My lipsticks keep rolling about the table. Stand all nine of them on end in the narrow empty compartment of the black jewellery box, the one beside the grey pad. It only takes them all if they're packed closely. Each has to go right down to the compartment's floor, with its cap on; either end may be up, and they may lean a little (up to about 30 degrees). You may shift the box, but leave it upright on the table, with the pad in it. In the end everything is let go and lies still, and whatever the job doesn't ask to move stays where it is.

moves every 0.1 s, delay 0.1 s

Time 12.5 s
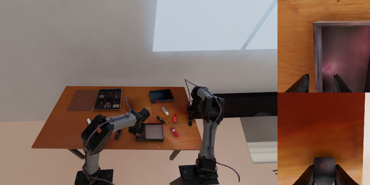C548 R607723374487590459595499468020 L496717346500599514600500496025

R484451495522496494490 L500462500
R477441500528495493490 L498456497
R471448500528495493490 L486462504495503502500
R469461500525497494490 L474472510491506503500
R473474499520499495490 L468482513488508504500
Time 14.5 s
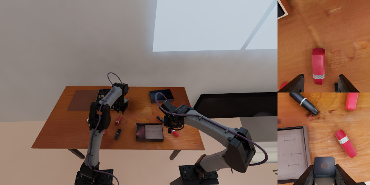C548 R551689346508594532599496490020 L466709380494599485593500462036

R464484495522505502490 L495508491494501501500
R463485496522506502490 L495508492494500501500
R462486497522505502490 L495509492494499501500
R460486498523505503490 L496509493494499501500
R458483499524504505490 L497508495496499501500
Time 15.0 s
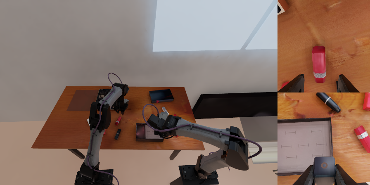C548 R536688338510587549599492493020 L465710379493598482592500461036

R459482500524504506490 L499505497
R459482500524504506490
R462483501524503506490
R466483501523503506490
R476483504519503506490
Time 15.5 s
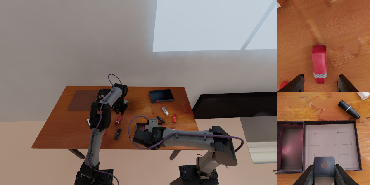C548 R521687333509574566600493494020 L465711378492598480592499461036

R479483505519503506490
R480484506519502506490
R479485504518501506490
R481486504516501506490
R482485505515501507490
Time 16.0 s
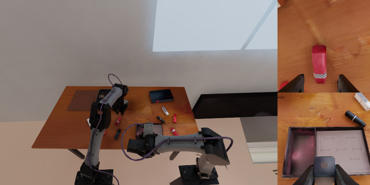C548 R516687332509564576600493494020 L465711378492598480592499461036

R484484505513501507490
R485486506516500506490
R484487506520499506490
R484489506522498505490
R489491506518499505490
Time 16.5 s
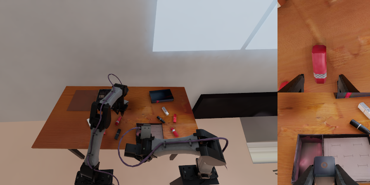C548 R512686332506553584600496495020 L465711378492598480592499461036

R493490506513500504490
R495488506510500504490
R496489504508500504490
R497491503507500503490
R498491503506500502490
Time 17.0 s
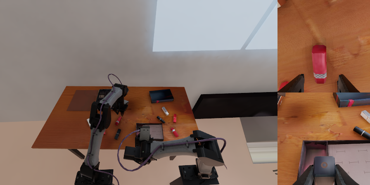C548 R511686333505547588600498495020 L465711378492598480592499461036

R498491502505500502490
R499494501503500501490
R499496500
R500498500
hold
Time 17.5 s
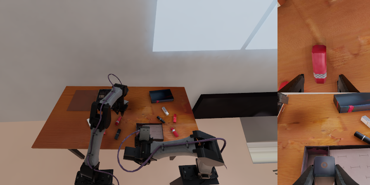C548 R510684333505543590600499495020 L465711378492598480592499461036

hold
hold
R499501515 L498503499497500501500
R498504530 L497506498495500502500
R497505541 L495509497492500503500
R495502533 L495510497493500503500
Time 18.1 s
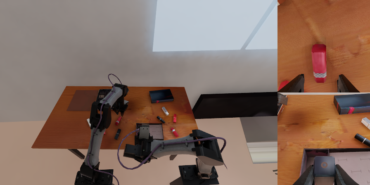C548 R511686340507542590600496494020 L465712378491597477592499461036

R490507529499497503490 L495516496492500503500
R487515529499495504490 L495520496492500503500
R488522533498495503490 L495524498492501504500
R489530527498496503490 L495522499494500503500
R486536516498496503490 L495516499496500502500
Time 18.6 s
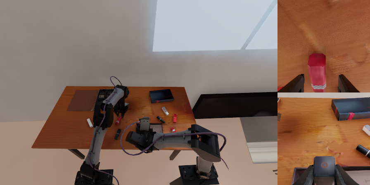C548 R512690353508541591600496493020 L464720377488594469592499461036

R487532506497496503490 L496508500
R490529503497496504490 L496505501
R494524503498497505490 L496506501
R497527503498497504490 L496506501
R498530501496497502490 L496506501
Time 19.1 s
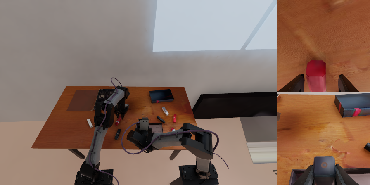C548 R511698354505540592600498496020 L464721376488594468592498461036

R498525505496498501490 L496506501
R497517508497498502490 L496506501
R497514510497498503490 L496506500
R497513508497498502490 L497505500
R497514507497498502490 L499503500
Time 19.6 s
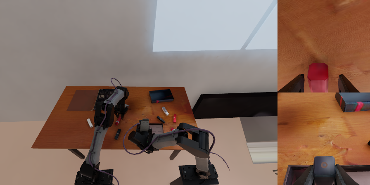C548 R512703356505541591600497496020 L463722377488594468592499462036

R496514506497498501490 L499501500
R496515505497498501490
R496515504497498501490
R496514503497498502490
R496512502497498502490
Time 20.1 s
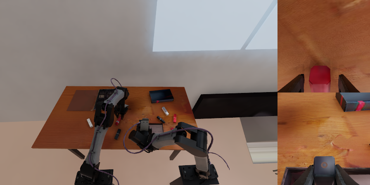C548 R512705357505541591600497496020 L463722377487594467592499462036

R497511502497498502490
R497510502497498502490
R497511502497498502490
R497510502497499502490
R497509501497499501490
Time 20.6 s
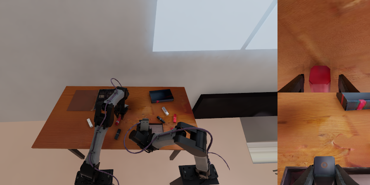C548 R512706357504542591600498497020 L463722377487594467592499462036

R497505500
R497501500
R498499501
R498499500
R498500500
R498500500
R498500500
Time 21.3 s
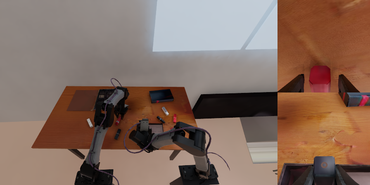C548 R512707357503543590600497498020 L463722377487594467592499462036

hold
hold
hold
hold
R501500500501500500514 L501500500500500500464
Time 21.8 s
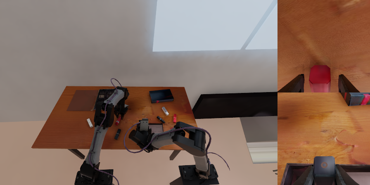C548 R511707357502544590600499498020 L463722376487594467592499462036

R501499500501500500513 L501500500500500500464
R501500500501500500511 L501500500500500500480
L501500500500500500480
L501500500500500500480
hold
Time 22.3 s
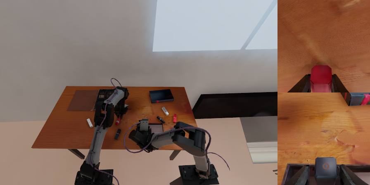C548 R511707357502543590600499498032 L463722377487594467592499461021

R502494496 L502486498506499498490
R503488491 L504471497512497495490
R503487492 L504468498514497495490
R503473487 L511457502521495493490
R502459484 L516453503526494491490
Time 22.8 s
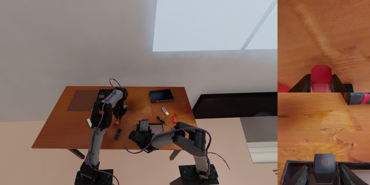C548 R511707356503545589600497499032 L462716373489596473593500463021

R501447483 L521454493528493490490
R500442485502502502500 L527454492530493489490
R509457492494500501500 L533459490531493488490
R520475496487498499500 L534464490531493488490
R520489497486497498500 L527475497524493490490
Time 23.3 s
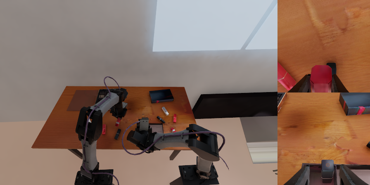C548 R511691351500547588600499500032 L468701363498600501595502468021

R523497498483495498500 L527476497524493491490
R524503496479493498500 L528477494525492491490
R521503495482493498500 L522480494522493492490
R524501494481492498500 L525475491524493492490
R527504493479490497500 L527475493527492491490
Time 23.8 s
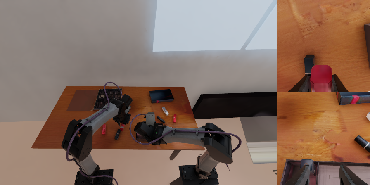C548 R520691353498562578600500502032 L476695354504598520596501472021

R523504492481490497500 L521480494523492493490
R527503493480490497500 L525478491525492492490
R529505491478489497500 L527477491528490491490
R523505490481490497500 L519482494524491492490
R528505490480489497500 L523480492525491491490
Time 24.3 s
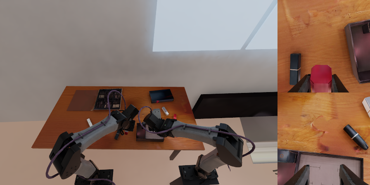C548 R532692355496579562600499508032 L485692343506591541596505474021

R530507489477488497500 L524479493528489490490
R536507489475487497505 L526480487531489490490
R539505491474487496505 L528479485533489488490
R534503489474484497500 L523479492534487487490
R530502489474484498500 L521479495535486487490
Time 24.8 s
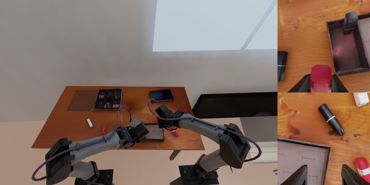C548 R548697356497593537599496516036 L494691333507576564597509479021

R529507488473484496500 L517481499535486487490
R528512486471484495500 L514484501534486488490
R526513486471484495500 L508487505533487489490
R523510486473485495500 L506486508532488489490
R515505485479488497500 L503485509526491489490
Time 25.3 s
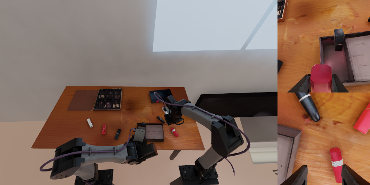C548 R560703358503600507596495528036 L499691330503550587599510490021

R510503484481489498500 L502484508519493489490
R509502485482490498500 L502484505513495489490
R508503488483492498500 L502486503509496491490
R507502488485494498500 L501490501507498493490
R505501487486494498500 L501492501506498494490
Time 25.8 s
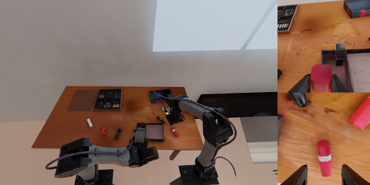C548 R564708357508599490593496538036 L500688332501539592600506496021

R503499488487495498500 L500494501504499495490
R503500489487495497500 L500494501503499496490
R504501489486496497500 L500496500501500497490
R504501488486496497500 L500497500
R504498488489497498500 L500498499
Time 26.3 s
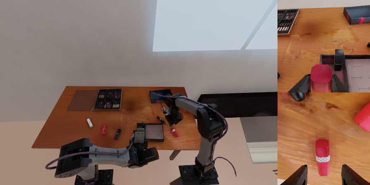C548 R564711357512597479591497542036 L500687332502535594600502497021

R504495488492498499500 L500498499
R503492489494498500500
R503492490495499500500
R503492491495499500500
R502492491495499500500
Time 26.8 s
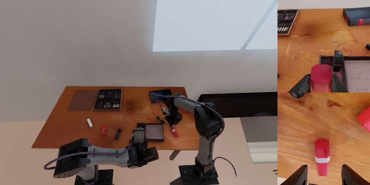C548 R565712356514596476590498544036 L500686332502535594600501497021

R502492492495500500500
R501494494497500500500
R500497495
R500499497
hold
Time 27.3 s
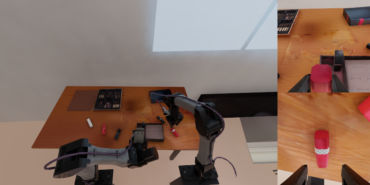C548 R566710354515595473590499544036 L499687332502535594600502497021

hold
hold
R499506499499500500500 L502502515
R499513498497500500500 L504503530
R499519497496500499500 L505504542
R499519497496500499500 L507502533
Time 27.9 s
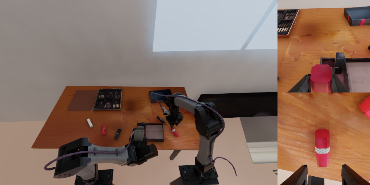C548 R566711354515595472590499544036 L498687339500535594600501499021

R499523498497500499500 L512511530501505499490
R499525498498500499500 L513520531501506499490
R499528499498500499500 L511526535500506499490
R499527499 L510529528501504498490
R499523501 L513530517502505496490
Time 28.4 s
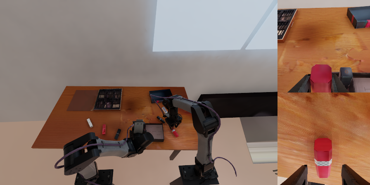C548 R566718353516593468590500544036 L499694351501536593600502498021

R499516501 L512522508502504497490
R499513501 L507521506502503497490
R499511499 L502522506501502498490
R500511498 L499524506
R500511498 L499518506
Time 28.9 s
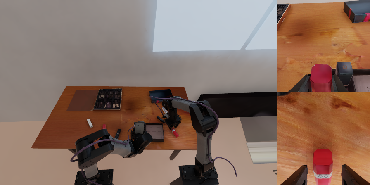C548 R566720354516594469590499544036 L500704352504536593600502495021

R500510498 L501510510501501497490
R500510498 L502507512501501497490
R500509497 L501507514
R500508498 L502508513
R500505499 L503506510
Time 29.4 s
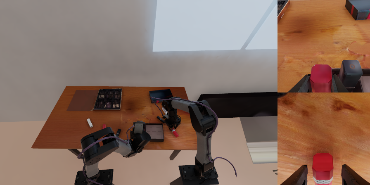C548 R566722353516593468590500544036 L500706354505535593600500495021

L503506509
L503505509
L503506509
L503507508
L503506507
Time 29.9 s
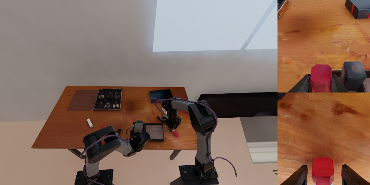C548 R566723353516593468590500544036 L500708356505536593600500494021

L503504506
L503502506
L503502506
L503502506
L503502506
L503501505
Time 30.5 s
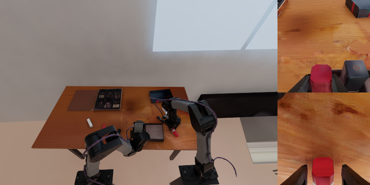C548 R566723353516593468590500544036 L500709357505535593600500494021

L502501503
hold
hold
hold
hold
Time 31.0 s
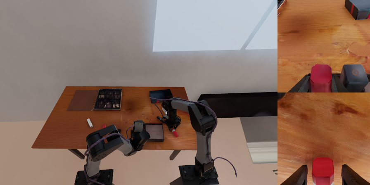C548 R566723353516593468590500544036 L501709357506535594600499494021

R500499500499500500464 L500501499500500500514
R500499500500500500464 L500500499500500500510
R500499500500500500481 L500501499500500500508
R500499500500500500481
R500499500500500500481
